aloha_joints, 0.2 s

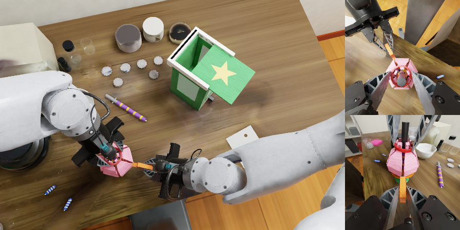R joints -25 -32 -42 -126 52 -1 -26, 228 -13 93, 38 68 -63, 87 -49 0, 13. L joints -16 -62 47 -103 -31 -9 -50, 274 61 144, -35 -19 -92, -53 85 2, 46. Camera 142 -34 870, 26 -11 -96, -27 -96 4
[-0.287, -1.090, 0.818, -1.802, -0.548, -0.156, -0.879, 0.56, -0.433, -0.564, -0.738, -2.200, 0.904, -0.018, -0.457, 0.15]

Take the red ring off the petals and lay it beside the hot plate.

[-0.288, -1.092, 0.818, -1.804, -0.545, -0.160, -0.880, 0.02, -0.433, -0.564, -0.738, -2.200, 0.904, -0.018, -0.457, 0.00]
